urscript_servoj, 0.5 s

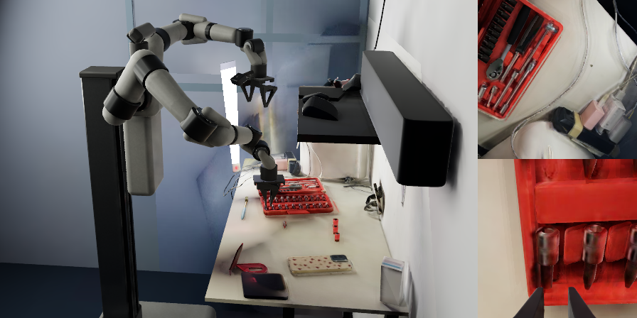R joints -55 26 -78 -99 -9 55 -59, 410 -35 42, 0 -1 -100, 99 16 0, 12. L joints -84 75 -64 -122 5 -7 -89, 355 175 339, -3 1 -100, -70 71 2, 89. Camera 489 -1752 825, -10 93 -34, 99 10 0
servoj([-0.9592, 0.4595, -1.3601, -1.7273, -0.1596, 0.9591, -1.0339]) # right
rq_move(220) # right
servoj([-1.4630, 1.3023, -1.1100, -2.1353, 0.0824, -0.1242, -1.5573]) # left
rq_move(2) # left

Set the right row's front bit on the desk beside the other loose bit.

servoj([-0.9431, 0.4604, -1.3673, -1.7269, -0.1621, 0.9582, -1.0174]) # right
rq_move(219) # right
